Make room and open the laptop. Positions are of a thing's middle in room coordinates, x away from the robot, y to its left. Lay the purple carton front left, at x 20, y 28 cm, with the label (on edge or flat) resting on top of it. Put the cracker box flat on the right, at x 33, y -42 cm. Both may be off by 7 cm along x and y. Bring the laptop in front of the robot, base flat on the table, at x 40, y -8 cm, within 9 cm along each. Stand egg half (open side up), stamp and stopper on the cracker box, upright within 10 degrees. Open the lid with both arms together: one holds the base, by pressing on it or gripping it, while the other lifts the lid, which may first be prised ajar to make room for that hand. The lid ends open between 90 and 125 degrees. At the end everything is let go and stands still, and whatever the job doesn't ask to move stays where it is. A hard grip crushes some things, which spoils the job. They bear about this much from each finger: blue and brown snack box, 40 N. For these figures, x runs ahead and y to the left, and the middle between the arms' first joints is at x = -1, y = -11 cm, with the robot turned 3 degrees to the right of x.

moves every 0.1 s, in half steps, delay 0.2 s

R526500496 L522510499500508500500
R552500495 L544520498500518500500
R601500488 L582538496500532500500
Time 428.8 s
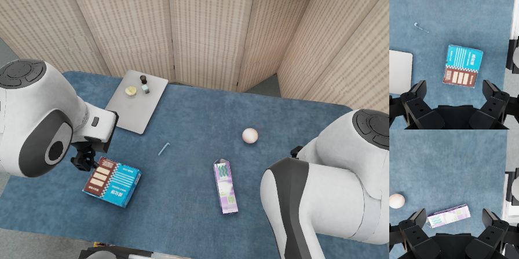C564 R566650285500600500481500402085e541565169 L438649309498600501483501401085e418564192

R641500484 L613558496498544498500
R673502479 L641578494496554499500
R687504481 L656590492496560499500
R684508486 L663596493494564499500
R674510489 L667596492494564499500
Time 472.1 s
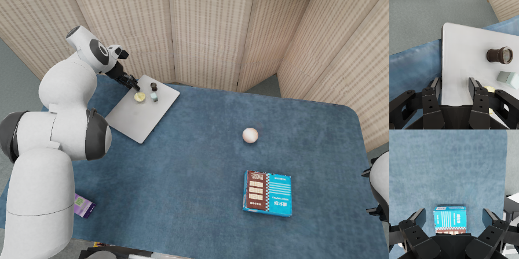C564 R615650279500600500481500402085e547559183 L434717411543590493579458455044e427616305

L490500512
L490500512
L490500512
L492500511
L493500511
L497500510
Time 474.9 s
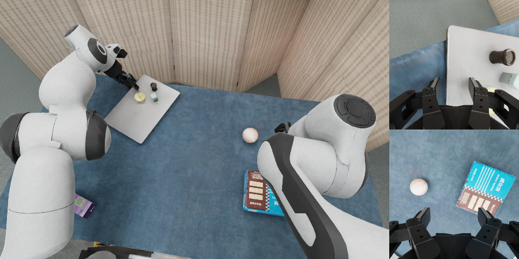C564 R566665313497599513522513403071e550557197 L433717413544590493579458455044e426618306

R357552613513466506494
R357550615513466506500
R357552617513466506494
R355552618513466506500
R355552620513466506495 L491490493496504503500
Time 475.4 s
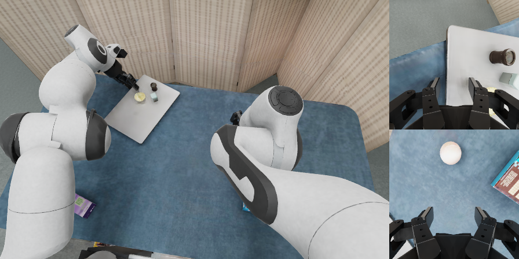C564 R538675330490598518543521412063e547557216 L433717413544590493579458455044e425618306

R355550620513466508500 L480482489491508507500
R354548622513468508495 L470480474487510508500
R354548622513468508500 L464482461485512510500
R354548624514468510494 L461488451485512510500
R352546624514468510500 L462492445485512510500
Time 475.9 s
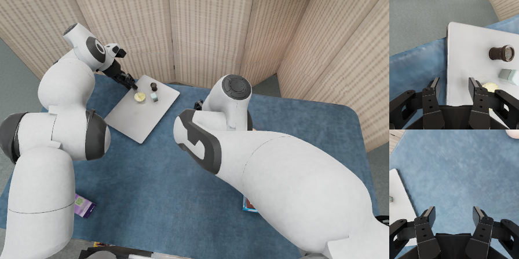C564 R511685349481596521561528426056e540564239 L431716411543590491579458455044e425618306

R352546626514468512494 L463492437485512510500
R353546628514468512500 L464490430487512510500
R365554618512470512495 L472492431489512510500
R380564608510474511500 L480496434489514508500
R417568581507482507500 L491494449493512505500
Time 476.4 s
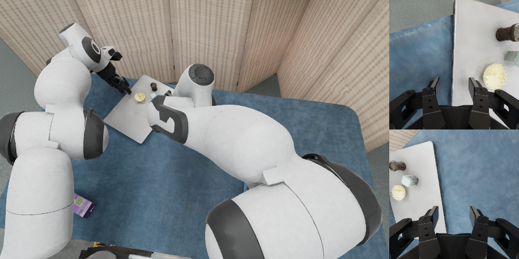C564 R483695368471594521574535443048e533578259 L424716405538591484579459456044e425616306

R446566558505488505500 L497494462495512505500
R473540538504494501500 L496494472497510505500
R488512526 L495492477497510505500
R495488521506500499500 L493492479497510505500
R496476517506500499500 L493492481499510504500
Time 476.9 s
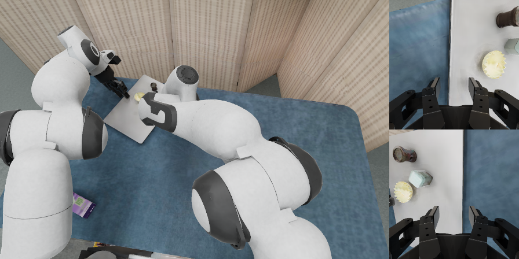C564 R470709378465592518578539451046e529594272 L423716400537591481579458456044e426612304

R496474513506500499500 L495492482499508504500
R497478510 L498492486498506502500
R499482506 L501496492
R500488502 L499498496
R504492499
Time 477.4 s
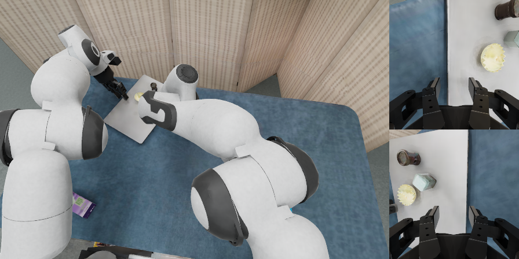C564 R469708380464591520577541452046e529596273 L423715398534591478578460453044e426611304

R506496499 L498504500
R506498497 L498504502
R506502497 L501502504
R505502495 L501502504
R503502495 L501502504
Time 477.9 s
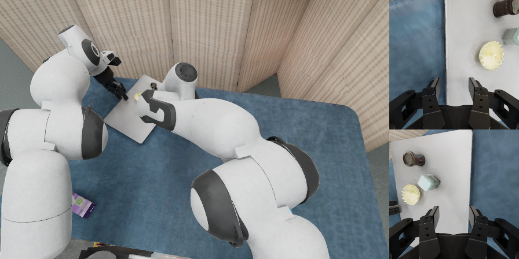C564 R469706381465591521578541453046e528595272 L422715397534591478578459452044e427610304

R503502495 L501502504
R501500494 L501502504
R501500496 L501502504
L501502504
L501502504
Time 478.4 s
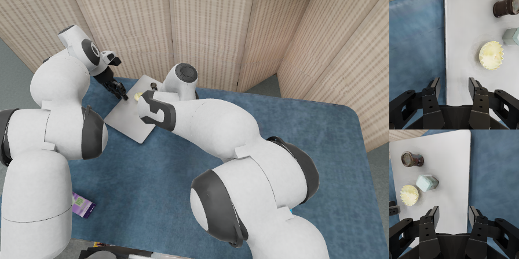C564 R470707380465591521578541453046e528595272 L422715397534591478578459452044e427610304

L501502504
L501502504
L501502504
L501502504
R501512506 L501502504
R501522510 L501502504
R501536510 L501502504
R497548510 L500502502
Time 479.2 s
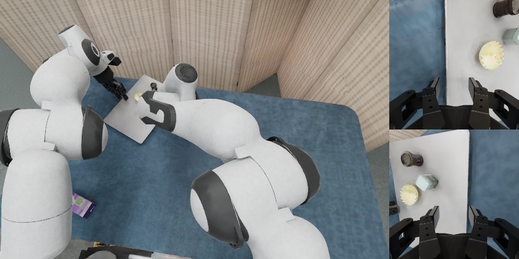C564 R470707380465591521578540452046e528595272 L422715398534591478578459452044e427610304

R495554511 L500506502
R494554513 L500508502
R492544513 L500508502
R490534516 L500508502
R488524518 L502506502
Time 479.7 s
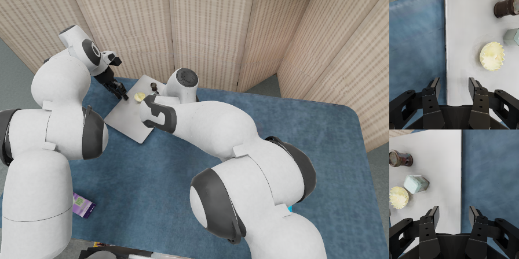C564 R471713379466592520578539451046e528597273 L423716398534591478578460452044e427611304

R488518518 L502504502
R487514520
R487512520
R487512520
R487512520
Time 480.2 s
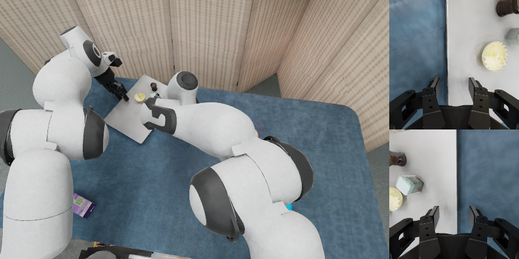C564 R471715379467592520578539451046e528599274 L423717398534591477578459452044e427611304

R487512520
R488512518
R490510516
R493506511
R497500507
R500496502
R502492498
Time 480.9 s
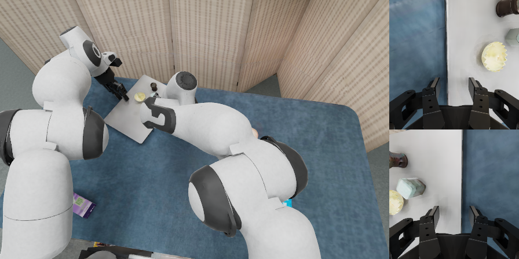C564 R470717381466592521578540452046e527602276 L423717398534591477578459452044e427612304

R503494495
R503496493
R505496493
R505496493
R505496493
R505496493
R503496493
R503496492
